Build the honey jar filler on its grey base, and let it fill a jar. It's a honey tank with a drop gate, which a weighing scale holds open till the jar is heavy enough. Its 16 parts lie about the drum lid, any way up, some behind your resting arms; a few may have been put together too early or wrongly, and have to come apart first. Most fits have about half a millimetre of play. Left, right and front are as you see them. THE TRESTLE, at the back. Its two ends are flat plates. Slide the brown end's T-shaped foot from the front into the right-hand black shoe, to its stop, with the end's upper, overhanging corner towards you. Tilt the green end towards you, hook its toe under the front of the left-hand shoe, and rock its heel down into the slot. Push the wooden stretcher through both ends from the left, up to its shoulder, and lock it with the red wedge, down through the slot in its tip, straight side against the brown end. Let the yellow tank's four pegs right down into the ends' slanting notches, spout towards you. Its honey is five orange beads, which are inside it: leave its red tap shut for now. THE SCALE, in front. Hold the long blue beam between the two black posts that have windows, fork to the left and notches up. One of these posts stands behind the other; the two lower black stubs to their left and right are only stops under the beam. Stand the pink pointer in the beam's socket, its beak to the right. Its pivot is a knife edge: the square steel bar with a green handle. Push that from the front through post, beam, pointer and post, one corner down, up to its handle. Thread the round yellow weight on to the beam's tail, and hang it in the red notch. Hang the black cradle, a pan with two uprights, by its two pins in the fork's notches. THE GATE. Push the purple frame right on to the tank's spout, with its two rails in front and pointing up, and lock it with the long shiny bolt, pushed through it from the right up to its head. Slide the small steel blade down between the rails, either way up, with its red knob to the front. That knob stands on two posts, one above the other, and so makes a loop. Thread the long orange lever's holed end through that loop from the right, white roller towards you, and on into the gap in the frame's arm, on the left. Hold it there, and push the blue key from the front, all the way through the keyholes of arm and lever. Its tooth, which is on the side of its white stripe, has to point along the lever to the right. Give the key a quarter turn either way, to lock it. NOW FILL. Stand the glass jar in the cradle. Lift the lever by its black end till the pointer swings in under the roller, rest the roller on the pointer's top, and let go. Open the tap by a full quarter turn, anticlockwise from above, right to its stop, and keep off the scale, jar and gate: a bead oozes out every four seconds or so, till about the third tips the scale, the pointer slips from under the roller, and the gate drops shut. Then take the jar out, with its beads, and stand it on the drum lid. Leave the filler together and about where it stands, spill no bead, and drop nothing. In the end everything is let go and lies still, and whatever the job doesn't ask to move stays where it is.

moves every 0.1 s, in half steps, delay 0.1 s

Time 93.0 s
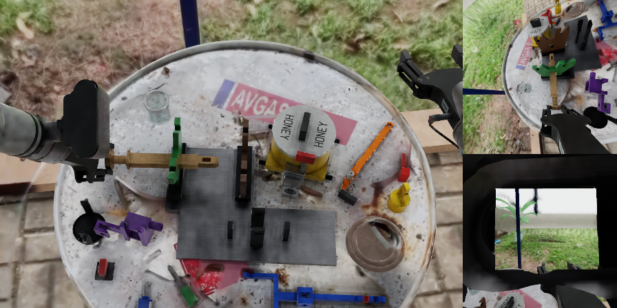C559 R564647380488525596599498513066e573667267 L447697366527589536497538408036e401626289

L520500499
L520500499
L518500499
L512500499
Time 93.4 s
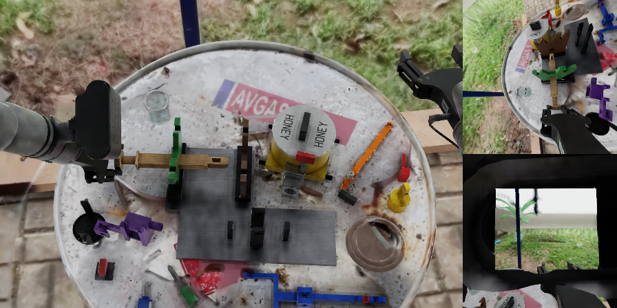C559 R564647380488525596599498513066e573667267 L451697366527589536497538408036e402627291

L512500499
L514500499
L518500499
L518498499
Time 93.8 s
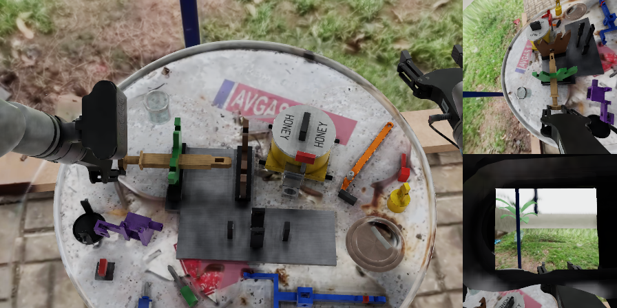C559 R564647380488525596599498513066e573667267 L452697366526589536497538408036e403627291

L516498499
L516498499
L516498497
L514498497
L514498497
L514498497
L514498497
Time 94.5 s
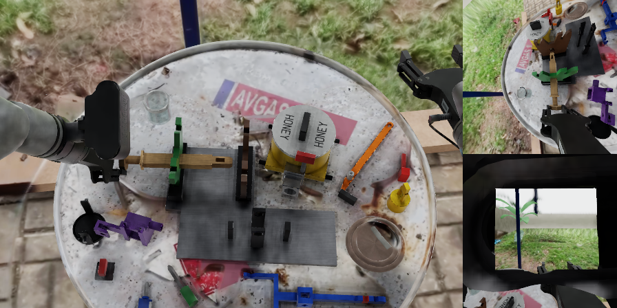C559 R564647380488525596599498513066e573667267 L452697367526590536497538408036e403627292

L510498497
L510498497
L508498498
L506498500
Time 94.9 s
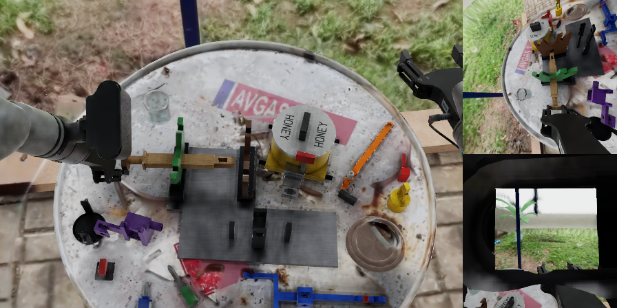C559 R564647380488525596599498513066e573667267 L454697366527589536497538408036e403627292

hold
L486502501
L486502501
L488502501
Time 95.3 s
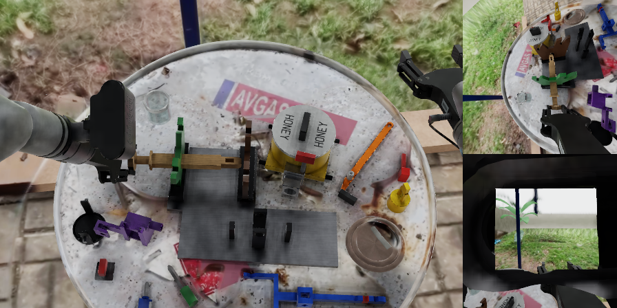C559 R564647380488525596599498513066e573667267 L456697366528589536497538408036e403627292

L492502500
L494502500
L494502500
L494502500
L496502500
hold
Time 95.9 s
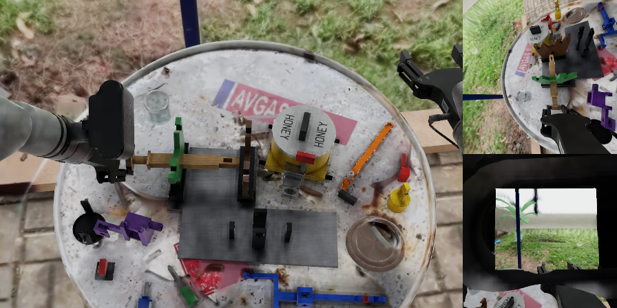C559 R564647380488525596599498513066e573667267 L455697366528589536497538408036e403627292

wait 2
L502500502502502500490
L506500502502504500490
L506500502
L506500500
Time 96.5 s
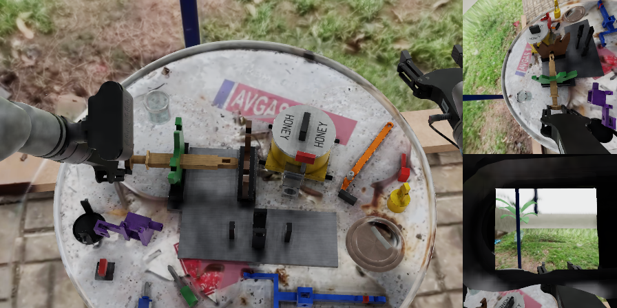C559 R564647380488525596599498513066e573667267 L455697367528589537496539408036e403627292

L512500499
L518500499
L518498499
L520498499
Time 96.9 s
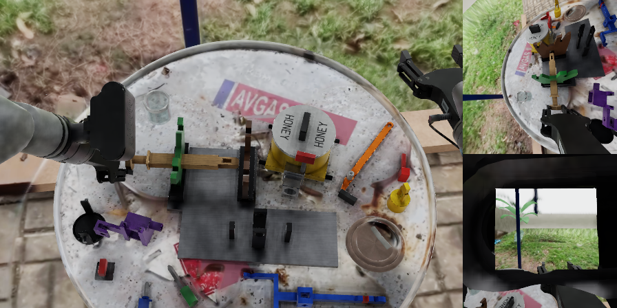C559 R564647380488525596599498513066e573667267 L455697367527589537496539408036e404627292

L526498498
L524498499
L524496497
L524496497500504494490
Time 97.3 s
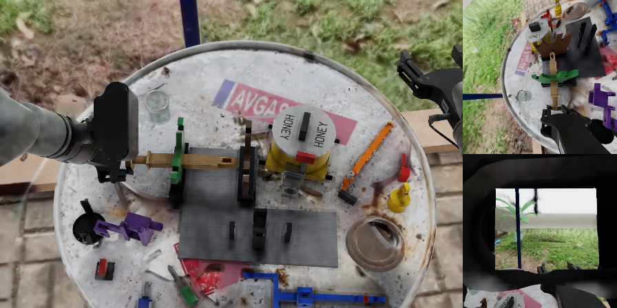C559 R564647380488525596599498513066e573667267 L455698367525589537496539408036e404628293

L524496497500504494490
L524496497
L524496497
L522496497
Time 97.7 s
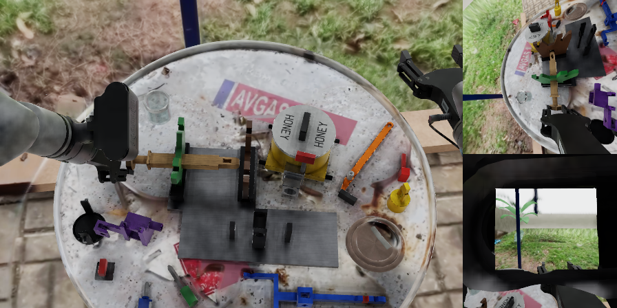C559 R564647380488525596599498513066e573667267 L455698367526589537496539408036e404628293

L520496497
L520496497
L520496497
L520496497
L520496497
L520496497
L520496497
L520496497
L520496497
L520496497
L512494499504502502490
L506494502508500505490
L502494506510502507490
L502494504506502504490
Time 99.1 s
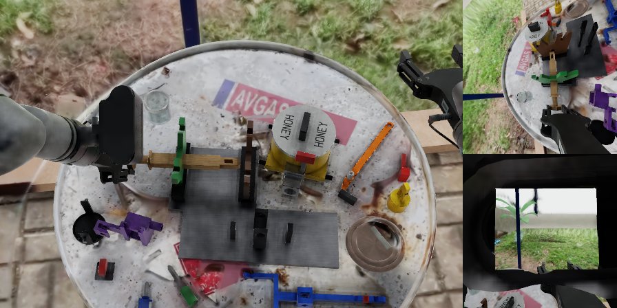C559 R564647380488525596599498513066e573667267 L456697367523589540494542410036e404628292

L502496502
L502496502
L504498500
hold
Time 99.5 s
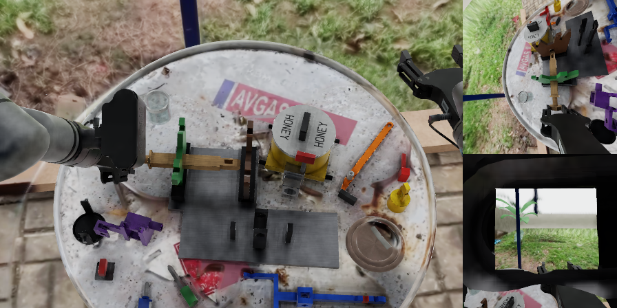C559 R564647380488525596599498513066e573667267 L456697367522588541494543410036e404628292

L502500500
L500500500
L500502502
hold
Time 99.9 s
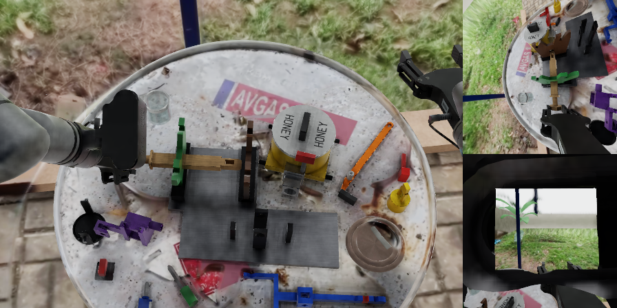C559 R564647380488525596599498513066e573667267 L456697367523588541494543410036e404628292

hold
L500500502
hold
L500500504
L502498504
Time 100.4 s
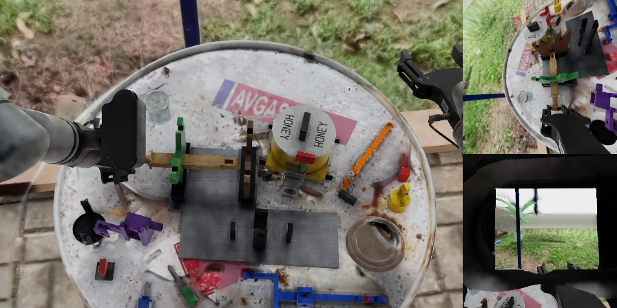C559 R564647380488525596599498513066e573667267 L456697367523588541494543410036e404628292

L502498500
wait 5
L504500500
L508500500
L514498499
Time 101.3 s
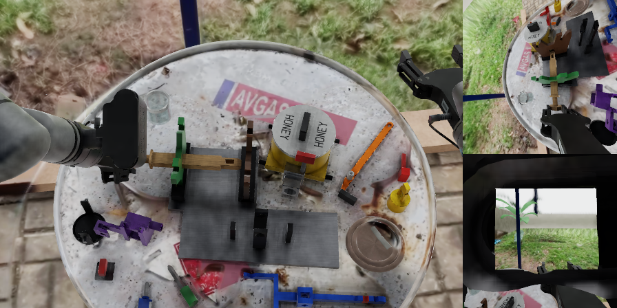C559 R564647380488525596599498513066e573667267 L456697367522588541494543410036e404628292

L518498499
L520498499
L524498499
L522498499
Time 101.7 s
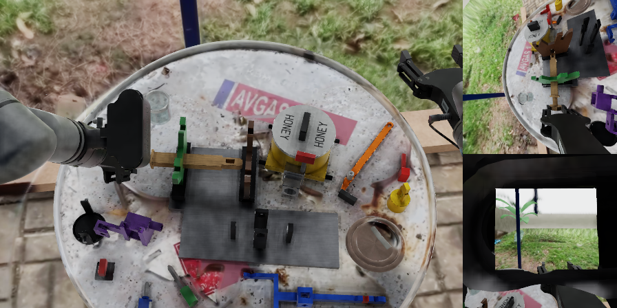C559 R564647380488525596599498513066e573667267 L457697367521589541494543410036e405628293

L518498499
L516500497
L516500497
L516498497
L516498497
L516500497
L516500497
L514498497
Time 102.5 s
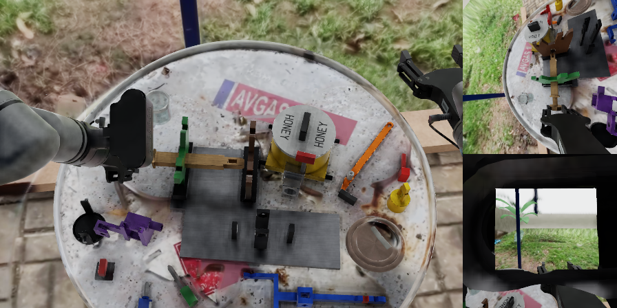C559 R564647380488525596599498513066e573667267 L457697368521589542494544410036e405628294

L514498497
L514498497
L514498497
L514498497
L514500497
L514500497
L514498497
L514498497
L514498497
L508498498500500500490
L502496500498498502490
L502494500
L502496498
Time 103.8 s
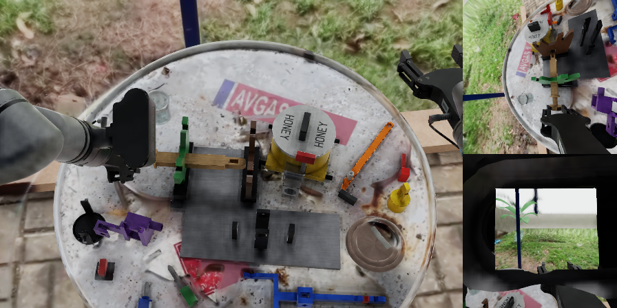C559 R564647380488525596599498513066e573667267 L458697367520589541494543410036e405627294

L498498496
L498500496
L496502496
L496504496
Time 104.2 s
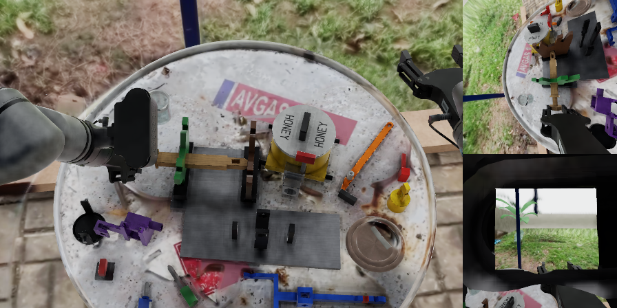C559 R564647380488525596599498513066e573667267 L459696367520589541494543410036e406627294

L496504498
L496506498
L496506500
L494506502
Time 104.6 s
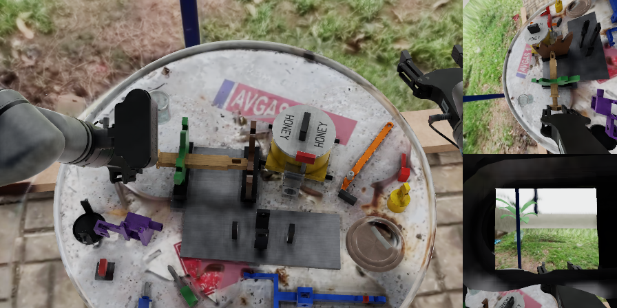C559 R564647380488525596599498513066e573667267 L459697367521589541494543410036e406627294

L492504502
L492502502
L492500502
L494498502
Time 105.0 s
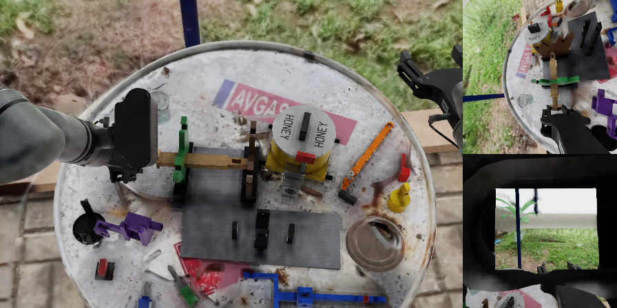C559 R564647380488525596599498513066e573667267 L459697367521589541494543410036e406627294

L494498500
L492500497
L492502499
L490502501
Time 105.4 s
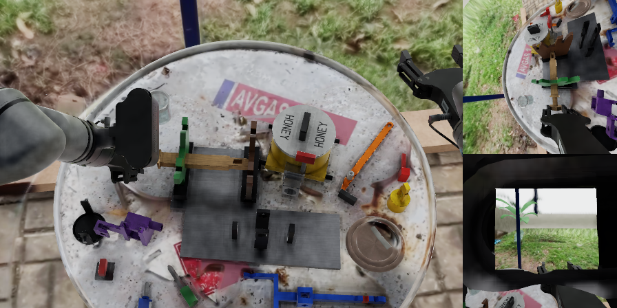C559 R564647380488525596599498513066e573667267 L459697367521589541494543410036e406627294

L490502501
L490502501
L490502501
L492502500
L494500500
L496500500
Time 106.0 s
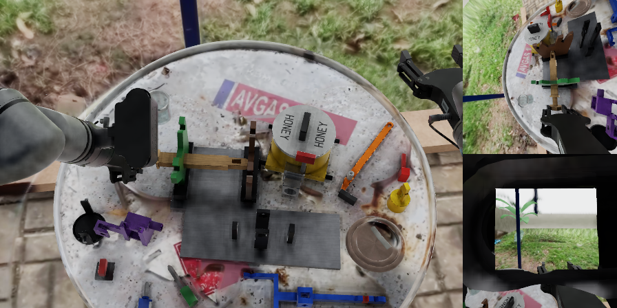C559 R564647380488525596599498513066e573667267 L459697367521589541494543410036e406627294

hold
L502500500
L504500500
L510500499
L514500499
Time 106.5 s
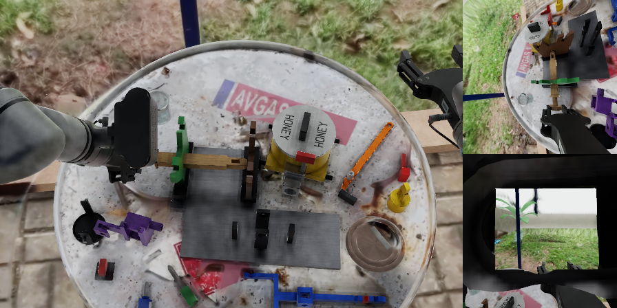C559 R564647380488525596599498513066e573667267 L459697367520589541495543410036e406627295

L516500499
L516500499
L514500499
L512500499
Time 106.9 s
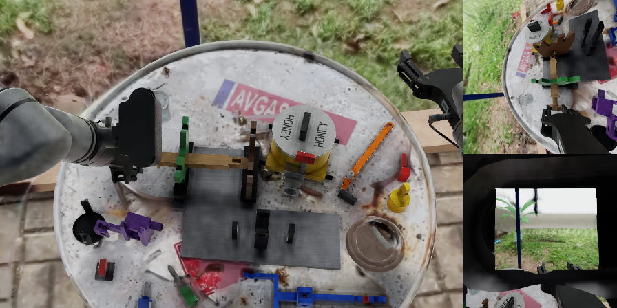C559 R564647380488525596599498513066e573667267 L459697367519589541495543410036e407627295

L512498497
L512498497
L512500499
L512500499
L510498497
L510498497
L510498497
L510498497
L510498497
L510498497
L510498497
L510498497
L512498499500502500490
L514498499
L516498499502502500490
L516500499
